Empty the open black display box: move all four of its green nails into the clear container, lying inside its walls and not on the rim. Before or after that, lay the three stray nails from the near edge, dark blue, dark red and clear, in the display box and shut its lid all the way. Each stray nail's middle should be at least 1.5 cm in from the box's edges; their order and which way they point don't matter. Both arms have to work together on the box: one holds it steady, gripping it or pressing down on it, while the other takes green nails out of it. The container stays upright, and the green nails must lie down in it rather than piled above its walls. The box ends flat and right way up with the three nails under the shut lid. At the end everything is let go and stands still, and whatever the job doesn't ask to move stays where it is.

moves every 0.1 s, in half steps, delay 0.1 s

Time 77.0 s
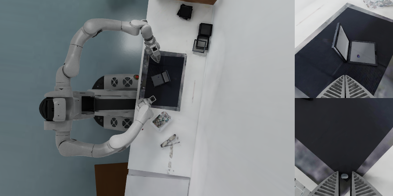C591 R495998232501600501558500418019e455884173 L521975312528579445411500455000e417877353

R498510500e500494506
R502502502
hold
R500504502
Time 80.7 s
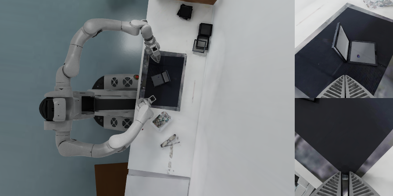C591 R495994234500600502558502419010e455881173 L521975312528579445411500455000e417877353

R527478567510496488500
R527486567510496488500
R529492573512496486500
R527496573512496486500e496524518
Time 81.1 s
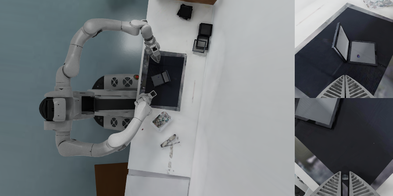C591 R500990246509599508560501420010e455879176 L521975312528579445411500455000e417877353

R523498576512494488500e496530522
R521502572510494488500
R521502572510496488500
R523498576512496488500
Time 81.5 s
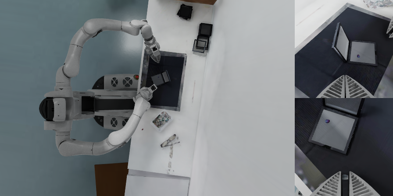C591 R506990260519597515563500422010e455883181 L521975312528579445411500455000e417877353

R523498572512496490500
R519498566510496490500
R513498550508496492500e492524518
R509506540508496496500e492528514
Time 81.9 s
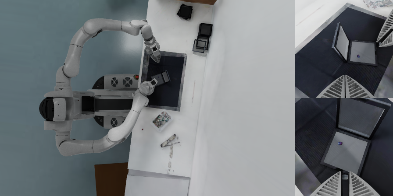C591 R511989272526594522565500424010e453886186 L521975312528579445411500455000e417877353

R506518524504498498500
R502520520504498498500
R502514522
R504512514502500498500
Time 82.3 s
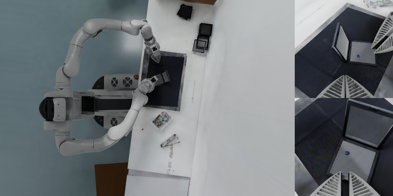C591 R513992278528593526566501425010e452890188 L521975312528579445411500455000e417877353

R504510512
R504510510502498498500
R504508510
R502508508
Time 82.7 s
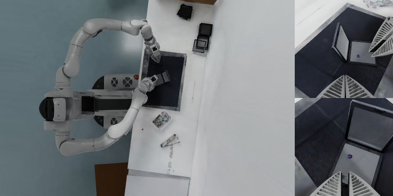C591 R513993280529592527566501425010e452892190 L521975312528579445411500455000e417877353

R502506508502500498500
R502506508
R502504502
R504502498
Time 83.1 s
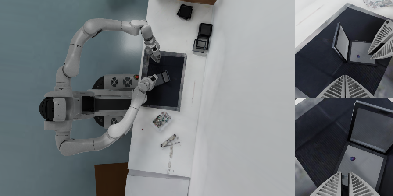C591 R513994282530591528566501425010e451892190 L521975312528579445411500455000e417877353

hold
hold
R502500498500498500512
R500500500500498500512
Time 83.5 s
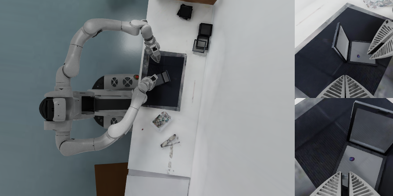C591 R514994282530591528566501425012e451893190 L521975312528579445411500455000e417877353

R500498498500500500508
hold
R500474492496488502500
R496450486494474504500
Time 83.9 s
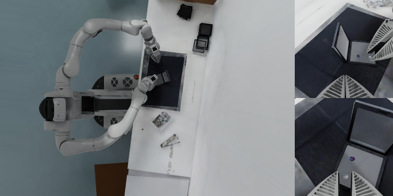C591 R513994281529592528568501426020e452892190 L521975312528579445411500455000e417877353

R497454460494468504500
R493474436492466504500
R495488444494478502500e509482462
R493490446496480502500e507488460
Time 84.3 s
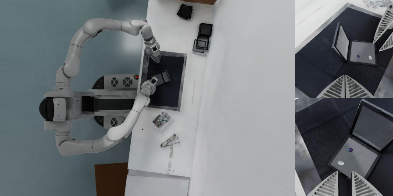C591 R512988273520594529582500442020e454884186 L521975312528579445411500455000e417877353

R485498436494474506500
R489500436494478504500
R493494440494478502500
R489496434494472502500
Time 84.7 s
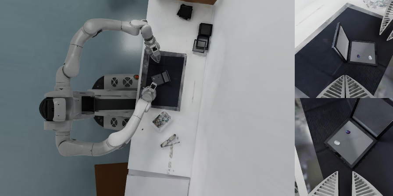C591 R509988261513595528590501456020e455880178 L521975312528579445411500455000e417877353

R493492444496476502500
R493490446496476502500
R491492438494472500500e497484456
R491492446496478500500e497490460
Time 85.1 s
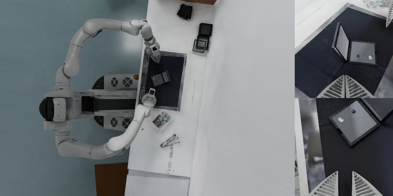C591 R507988248506597525597500474020e455875170 L521975312528579445411500455000e417877353

R487496446496478502500
R487498436494472502500
R491494446496476500500
R491490448496476500500
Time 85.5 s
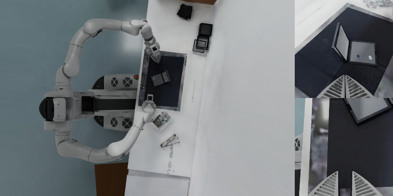C591 R504989236501598521600501491020e454872162 L521975312528579445411500455000e417877353

R489494438494472500500
R491494446496476498500
R489492448496476498500e489490460
R487494438494472498500e487490458
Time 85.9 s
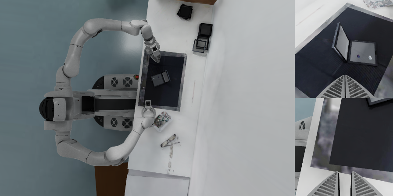C591 R502989224498599516600500508020e453868155 L521975312528579445411500455000e417877353

R487496448496478500500
R487496444496476500500
R487494436494472498500
R487494446496476498500
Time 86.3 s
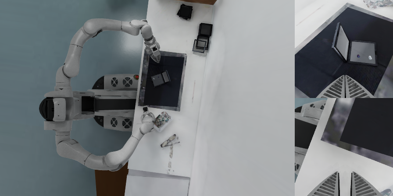C591 R500989211497599511597500526020e450866148 L521975312528579445411500455000e417877353

R489492448496476498500
R487494438494472498500
R487494446496476498500e481494462
R487494448496476496500e477496460
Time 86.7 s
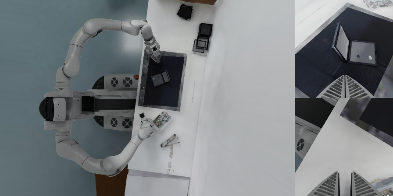C591 R497989199497600506590501543020e447862142 L521975312528579445411500455000e417877353

R487498448496476498500
R485498450496478498500
R491494470498486498500
R494500480500488498500
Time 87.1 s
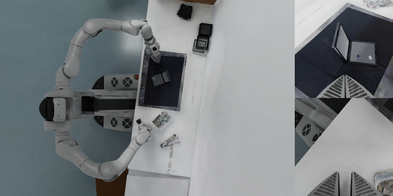C591 R495989188498600502583501556020e443861135 L521975312528579445411500455000e417877353

R498504480500488498500
R496506480500490498500
R498504484500492498500
R496504488500492500500
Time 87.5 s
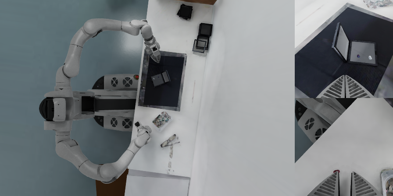C591 R494990183499600501579501562020e441860133 L521975312528579445411500455000e417877353

R498502492500494500500
R500502492500496498500
R500502492500496498500
R498502494500494500500
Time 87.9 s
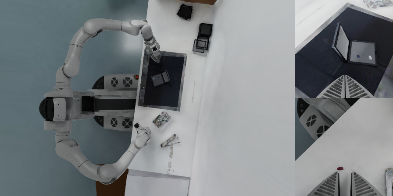C591 R494991181499600500577501564020e441860132 L521975312528579445411500455000e417877353

R498502494
R498500494
hold
hold
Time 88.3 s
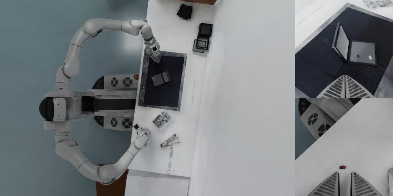C591 R494992180499600500575501566020e440860131 L521975312528579445411500455000e417877353

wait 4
R496512502500494498500
R492522504500490498500
R490522504500492500500
R488520504500492502500
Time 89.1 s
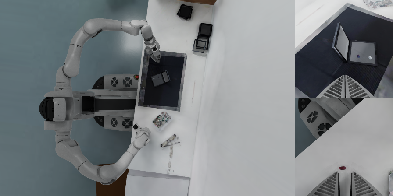C591 R493993180501600500572500569020e440860131 L521975312528579445411500455000e417877353

R488518504500492502500
R490516504500492500500
R492512502500494500500
R492512502
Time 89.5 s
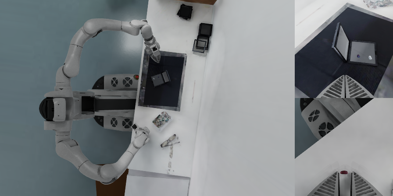C591 R492996180501600500569500572020e440861131 L521975312528579445411500455000e417877353

R496512502
R498510502
R498508500
R500508502
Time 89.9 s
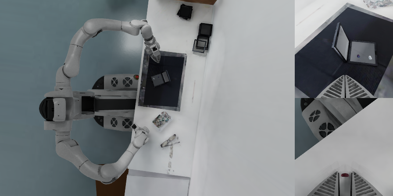C591 R491998181500600500568500573020e441862131 L521975312528579445411500455000e417877353

R500508502
R498508502
R498506502
R498504502
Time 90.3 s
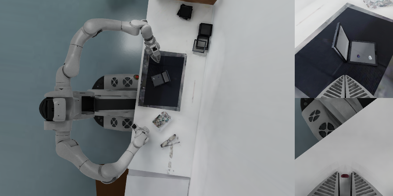C591 R491999180500600500568500573020e441863132 L521975312528579445411500455000e417877353

hold
hold
hold
R500502500
R502502500
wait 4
R500502500500500502494
R500500498500500502494
R500500498500500502495
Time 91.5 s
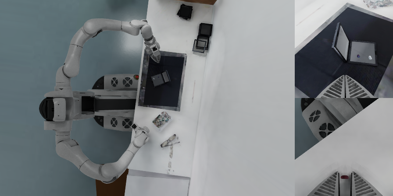C591 R491999181500600500568500573018e441863132 L521975312528579445411500455000e417877353

hold
hold
hold
hold
R498500500500500500494
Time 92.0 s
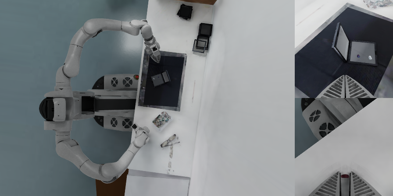C591 R491999180499600500568501573015e441863132 L521975312528579445411500455000e417877353

R498500502500500500494
hold
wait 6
R502472506500504500500
R504444514502506502500
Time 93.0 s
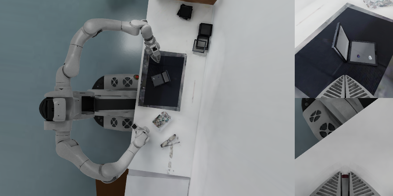C591 R490999181498600500568501573012e441863132 L521975312528579445411500455000e417877353

R523446540506518500500
R529466559508526500500
R525486548504522500500
R519498548504524502500
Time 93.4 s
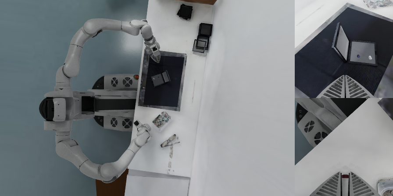C591 R493990189497600504576499564012e442861134 L521975312528579445411500455000e417877353

R523500560506528504500e520534524
R519502550504522502500e516532520
R515508546506524502500
R519504560508528502500
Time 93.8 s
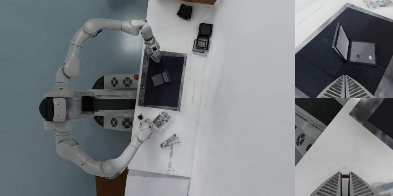C591 R497990200496600509586499551012e446866139 L521975312528579445411500455000e417877353

R523500552506524500500
R521502550504524500500
R525502562506528500500
R521502552506522500500
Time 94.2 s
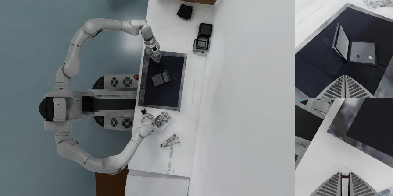C591 R501989212497599514594498534012e449870144 L521975312528579445411500455000e417877353

R519504550506522500500e510530522
R525502560508528498500
R517506548506524498500
R517506548504524498500
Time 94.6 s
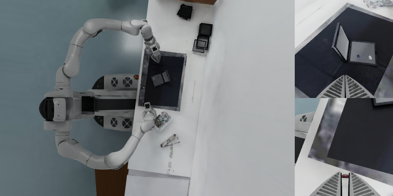C591 R505989224500598520598496518012e451875150 L521975312528579445411500455000e417877353

R525502562506528498500
R521504550506522500500
R517506548504524498500
R523502560506528496500
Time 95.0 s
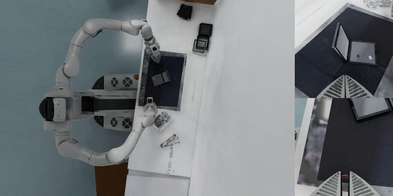C591 R508989235505597524600495501012e453880156 L521975312528579445411500455000e417877353

R517502550504522498500e503538534
R517506548504524498500e501544536
R521508554506528496500
R513510546504522498500
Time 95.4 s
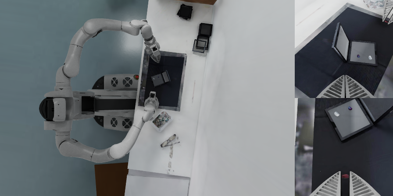C591 R513988247512595528598493483012e454886164 L521975312528579445411500455000e417877353

R515508548504522498500
R521504560506528496500
R513506550504524498500
R509510548502522498500
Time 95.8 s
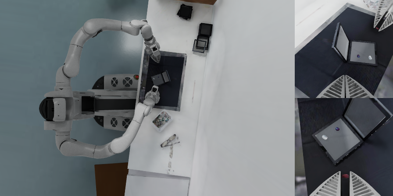C591 R517988258519594529593492465012e453893174 L521975312528579445411500455000e417877353

R515504550504522496500
R511506550504520496500
R507506528502514498500
R502514520500510500500
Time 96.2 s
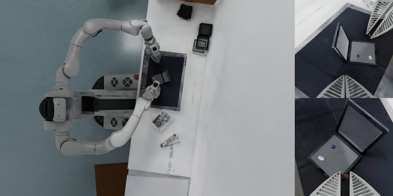C591 R520989268526592529587491452012e451898183 L521975312528579445411500455000e417877353

R506518516500508498500
R504518518500508498500
R504514516502506498500e496500516
R504510514502506498500e498496512
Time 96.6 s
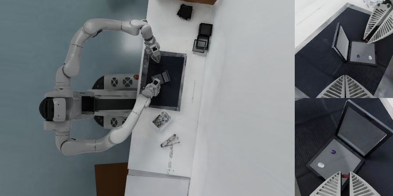C591 R520992271527592528584491447012e450900188 L521975312528579445411500455000e417877353

R514502508
R512500508
R510502506500504498500
R510504504
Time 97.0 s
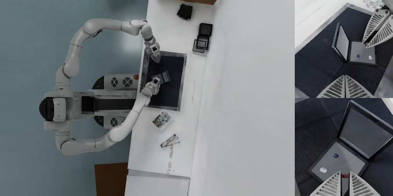C591 R521994273528592528583491445012e449900190 L521975312528579445411500455000e417877353

R508506506500504498500
R506504504
R504500502
R504498500
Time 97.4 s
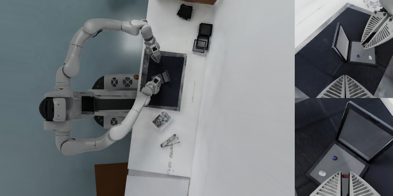C591 R522995274529591528582491443012e448901192 L521975312528579445411500455000e417877353

R504498498
R504498498
R504496498
R504498498
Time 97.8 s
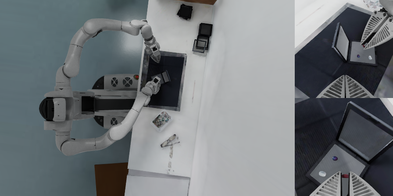C591 R522995275530591528582490443012e448901192 L521975312528579445411500455000e417877353

hold
hold
R502498498500500500509
R502498498500500500509
R502498500500500500507
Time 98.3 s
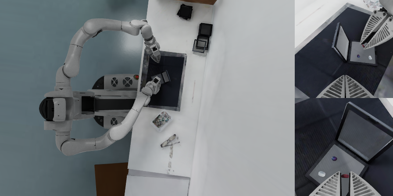C591 R522995274530591528582490443016e448901192 L521975312528579445411500455000e417877353

R500496500
R498482502506514496500
R496470502514526494500
R484486492516530494535
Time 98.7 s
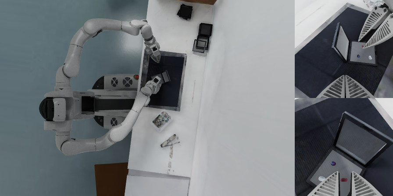C591 R523990276534589529578490438019e448903190 L521975312528579445411500455000e417877352

R476498490516532494535
R464508495516532494520 L530504491
R460514497514530494500 L558506485
R468516499510520496500 L550502483
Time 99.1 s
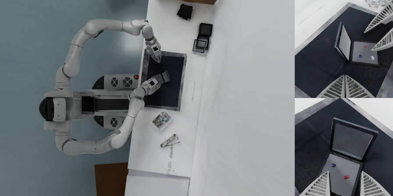C591 R519987275546584529561494421053e444915180 L524976312528579445411500454000e420877351

R472514501508516496500 L552502477
R476508498508518494500e495508468 L562506477
R474508500510520494500e537442449 L573504471
R496492494506516494500 L552500475
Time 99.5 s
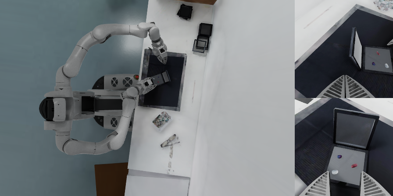C591 R511992275551581528551497414053e441920175 L535977310528579446411500454000e431880344

R522468494508518486500 L539504457
R500488500508518488500 L535514447
R496486504508518490500e538412517 L533516445
R504476510508514490500e529426529 L527512455
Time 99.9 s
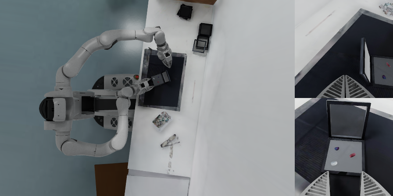C591 R509994273558578524540498408053e448907171 L543979302528579445411500455000e440882335

R506486514504506492500 L519510462
R504500514502502494500 L513510468
R500514506 L508508476
R498516502e506476518 L506508480
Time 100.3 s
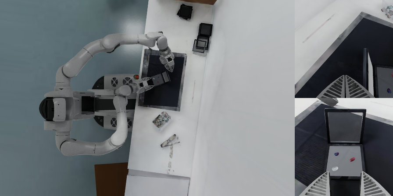C591 R510992275563574523535499406053e451899175 L547981295528578445411501455000e443883331

R498514500e510466520 L504508484
R508496508 L502508486
R506498508502500498500 L502508488
R500506502 L502506488
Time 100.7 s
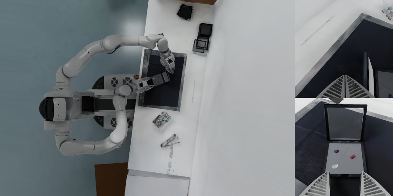C591 R510994275563574523535499406053e452896177 L548981292528578445411501455000e444883330

R498510500e506472520 L502506488
R496512500e506466526 L502506490
R508492510 L500506492
R500500500500500500500 L500500500
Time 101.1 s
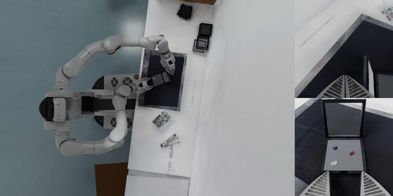C591 R509996274563575522534500406053e453894178 L548982290528578445411501455000e444884329

R500500500 L500500500
hold
hold
hold
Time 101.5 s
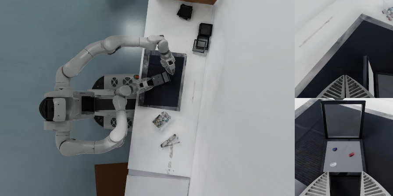C591 R509996274562575522534500406053e453894178 L548982290528578445411501455000e444884330

hold
L472498489
L444496479
L440500485
Re506468518 L448496495
